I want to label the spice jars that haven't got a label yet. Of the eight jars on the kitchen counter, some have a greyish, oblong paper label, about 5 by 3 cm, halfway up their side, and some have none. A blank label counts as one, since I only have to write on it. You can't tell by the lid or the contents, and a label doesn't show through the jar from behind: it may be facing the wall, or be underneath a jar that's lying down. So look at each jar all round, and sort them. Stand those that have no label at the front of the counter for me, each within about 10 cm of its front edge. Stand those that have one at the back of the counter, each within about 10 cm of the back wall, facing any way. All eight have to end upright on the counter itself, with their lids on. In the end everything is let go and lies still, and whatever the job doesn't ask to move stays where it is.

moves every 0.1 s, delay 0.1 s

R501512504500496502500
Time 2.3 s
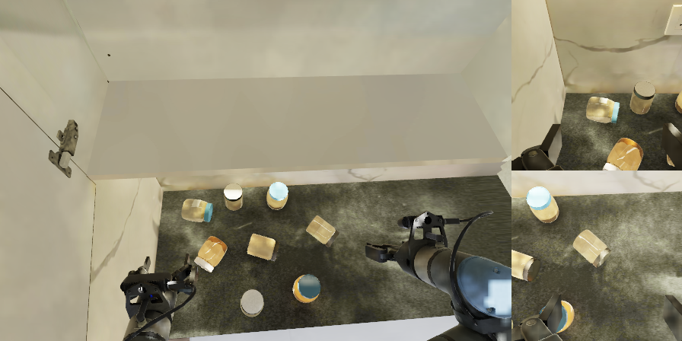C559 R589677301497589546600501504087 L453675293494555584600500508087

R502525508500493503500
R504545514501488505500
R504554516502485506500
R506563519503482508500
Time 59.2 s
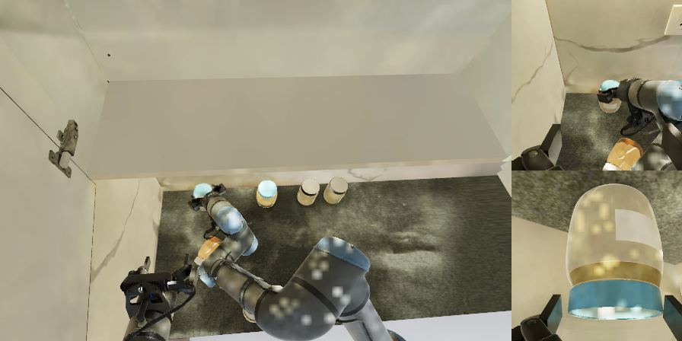C559 R454755377457564564417501444087 L453675293494555584600500508087

R501502500
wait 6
R507491490
R514481479
R520470458501497496500
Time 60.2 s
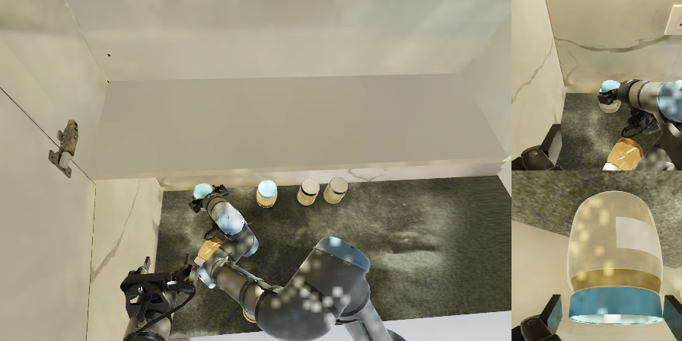C559 R457754374458564564417501444087 L453675293494555584600500508087

R520468444503494491500
R517476431505488484500
R513484426506485480500
R507494424506481476500
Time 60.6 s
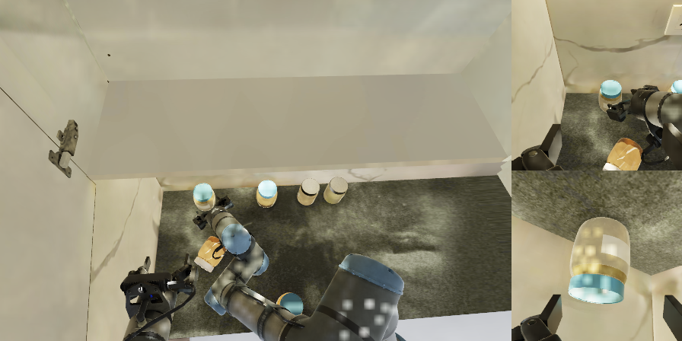C559 R463746354461568562424514437087 L453675293494555584600500508087

R505498423506480474500
R502504424506477472500
R501506425505475470500
R499509432505469466500
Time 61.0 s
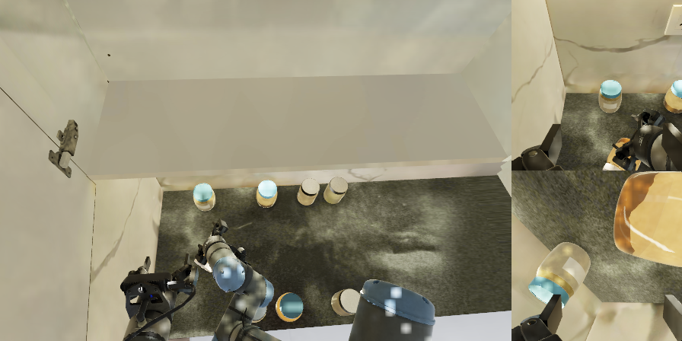C559 R465747323471577557458543420087 L453675293494555584600500508087

R498510436504464462500
R496513451503458460500
R495513461501455458500
R492513480498452459500
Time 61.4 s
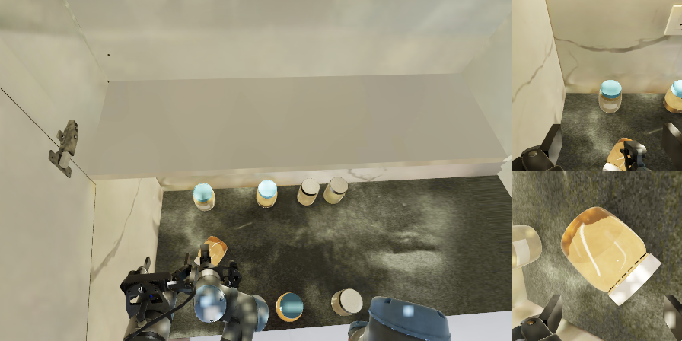C559 R464752304486586549525551418087 L453675293494555584600500508087

R491514489495451460500
R492512501494459468500
R494509504494466474500
R497504504497482487500
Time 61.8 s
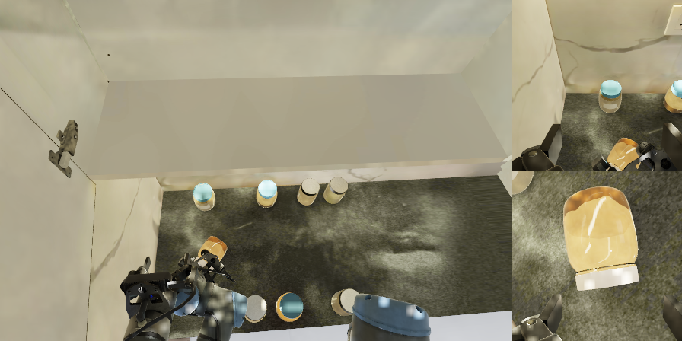C559 R461756302501592539581522445087 L453675293494555584600500508087

R498501501498492495500
hold
hold
R499498501
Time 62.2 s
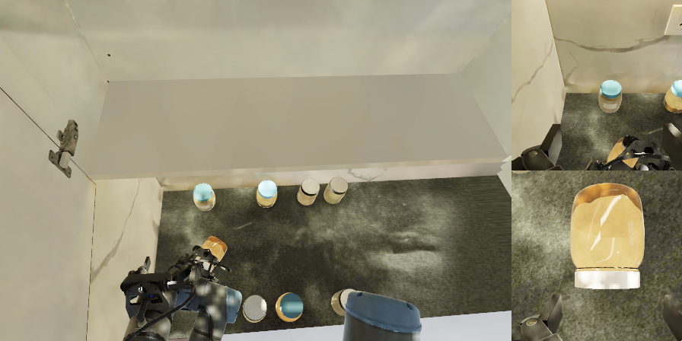C559 R461757302503593537585517451087 L453675293494555584600500508087

R499498501
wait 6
R500513506
R500527511
R501537515
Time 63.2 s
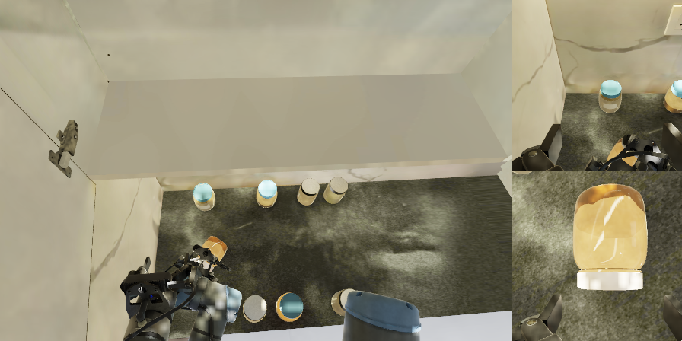C559 R460760304502593538585518451087 L453675293494555584600500508087

R502536513
R503528510
R503522507
R502512503
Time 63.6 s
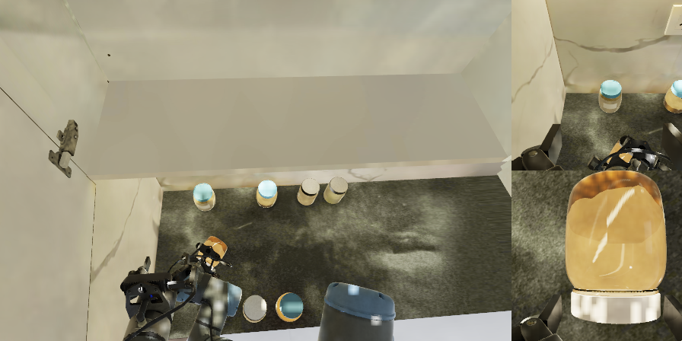C559 R461770308502593538585518451087 L453675293494555584600500508087

R502507501
R501502499500500499469
R501501499500500499469
R501501499500500499471
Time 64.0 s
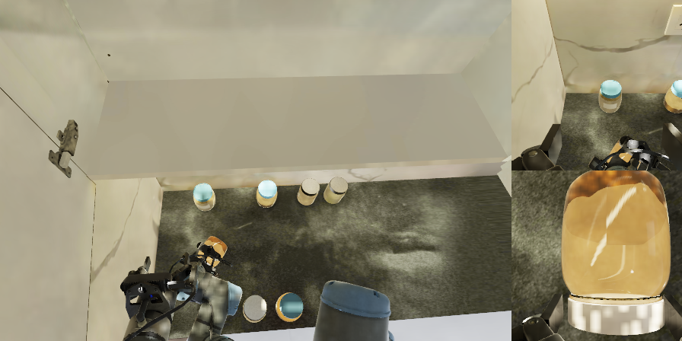C559 R461771309503593538585517451076 L453675293494555584600500508087

R500500499500500500481
R503490500499500501481
R505479501497501503481
R516469507490501508490
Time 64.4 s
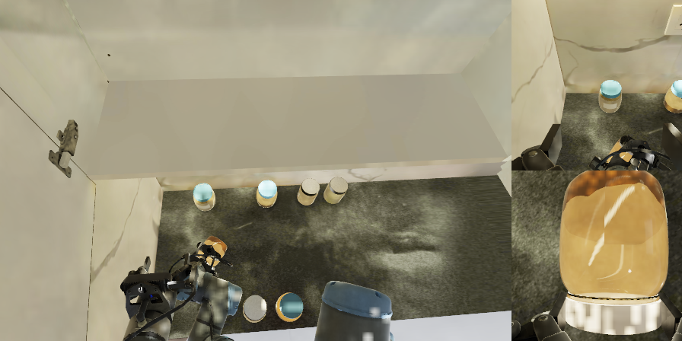C559 R461769309502593537585518450076 L453675293494555584600500508087

R525466512485502513490
R532463517480502518490
R534464516479503519490
R535464517477503519490
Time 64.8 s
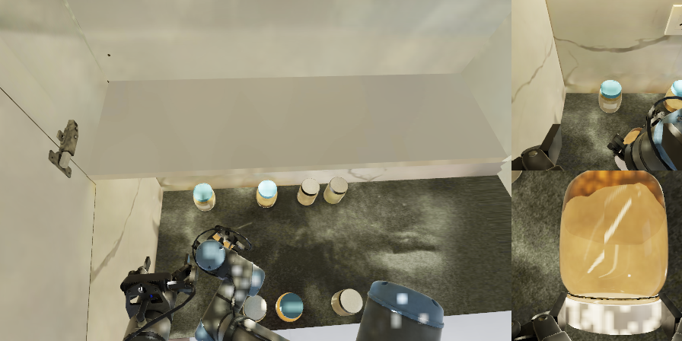C559 R470757313486597519580522445076 L453675293494555584600500508087

R534463517477503518490
R534463518476503518490
R534464518477503517490
R535464518476503517490
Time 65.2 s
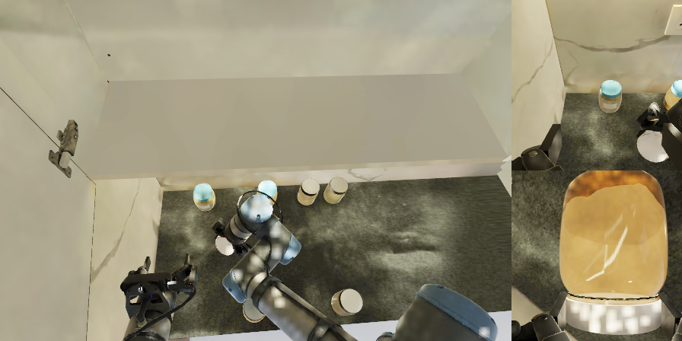C559 R484741320461591488572522434076 L453675293494555584600500508087

R534466517476502517490
R535465517475502517490
R535466518475501517490
R535465518475501516490
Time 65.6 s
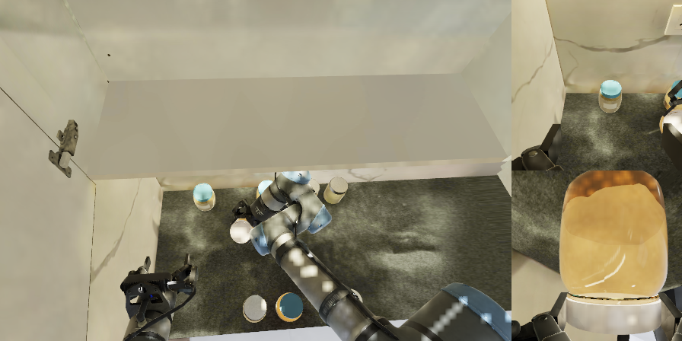C559 R495730325444576466566516427076 L453675293494555584600500508087

R534466518475501516490
R532467517476501514490
R531470517477501514490
R524476513482500511490
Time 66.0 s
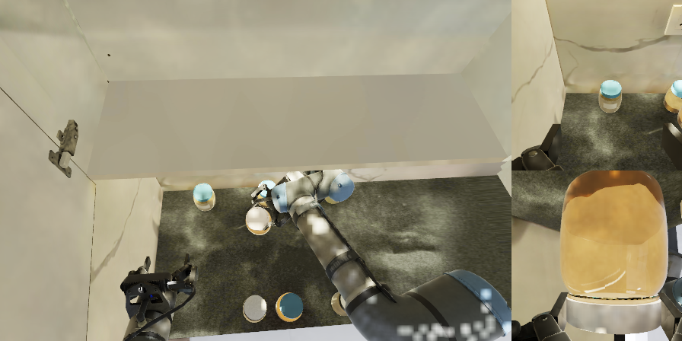C559 R509715332430546446563504423076 L453675293494555584600500508087

R519483510487500508490
R509492505493500504490
R504498503497500501490
hold
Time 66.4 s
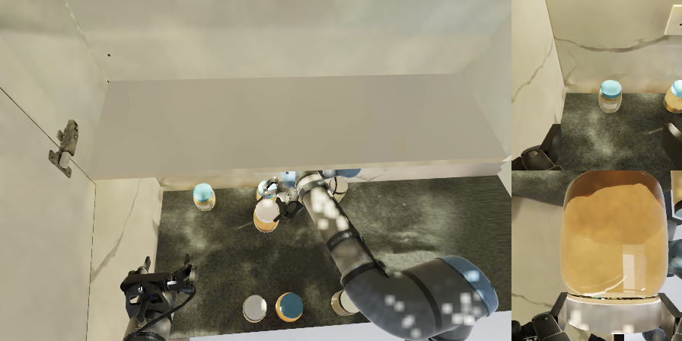C559 R514711335427534441563500422076 L453675293494555584600500508087

hold
R500502499
R500502500
hold
hold
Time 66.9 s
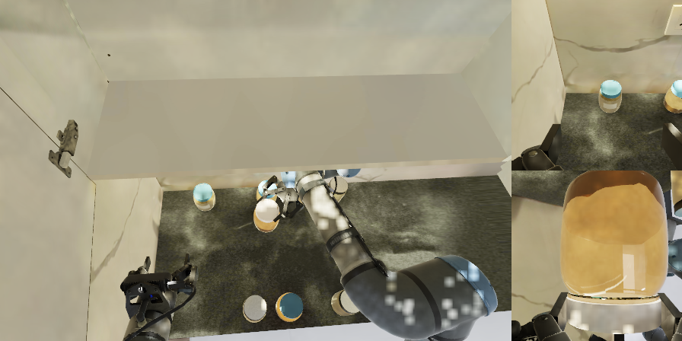C559 R514711335427535441563500422076 L453675293494555584600500508087

hold
hold
R513502494501503499490
R527503489501505497490
R548505482502510495490
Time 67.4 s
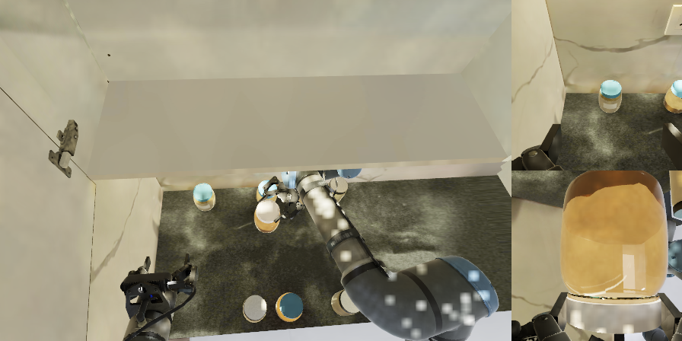C559 R518712333426536443561499421076 L453675293494555584600500508087

R559505479503512494490
R567508475503514494490
R568508474503514495490
R568510473503515496490
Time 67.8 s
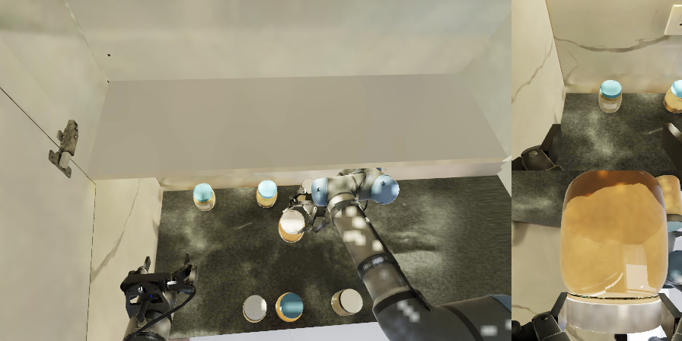C559 R537714326422542455549498413076 L453675293494555584600500508087

R567510473503516496490
R566511472502517497490
R565512472502517497490
R564515470502517499490
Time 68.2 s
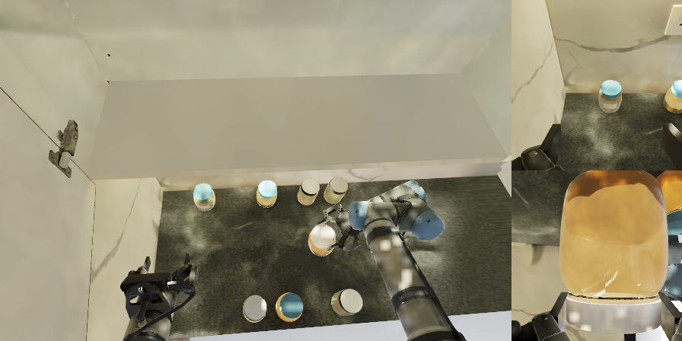C559 R564719314416547475528499404076 L453675293494555584600500508087

R563517470502518499490
R561520468502519501490
R559521467502519501490
R553525465501519503490
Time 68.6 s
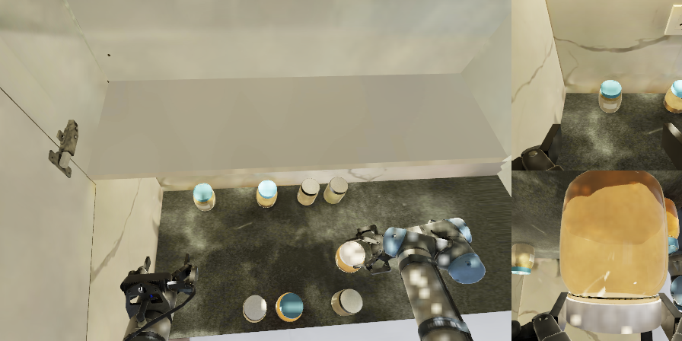C559 R587726303412548496505501400076 L453675293494555584600500508087

R550528464501520504490
R545533463501520507490
R543535462502520508490
R538537464501518509490
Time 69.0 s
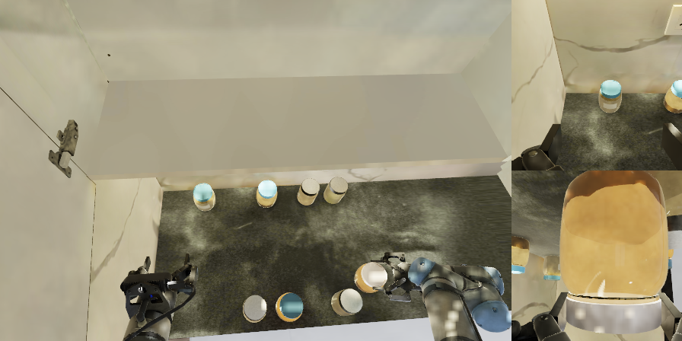C559 R604737289411541518481502402076 L453675293494555584600500508087

R535536467501516508490
R525531477501511506490
R517527484501508505490
R507520493500503502490
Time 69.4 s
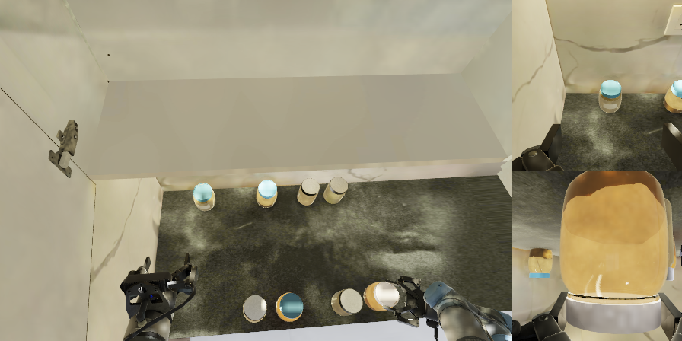C559 R614749280412534533465501406076 L453675293494555584600500508087

R503517497
R499510499
R499506499
R499502499500501500514
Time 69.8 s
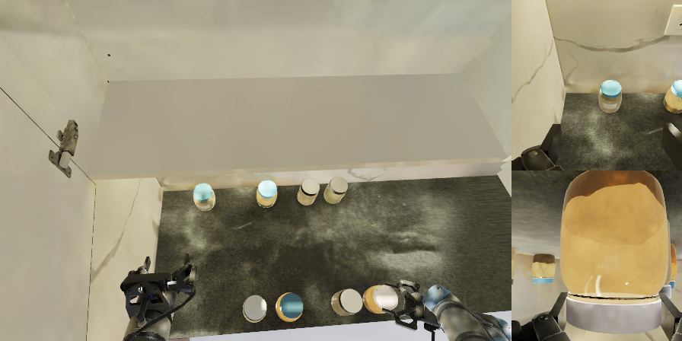C559 R614753279412533534464500407076 L453675293494555584600500508087

R500502500500500500512
R500501500500500500512
R500501500500500500505
R500500500
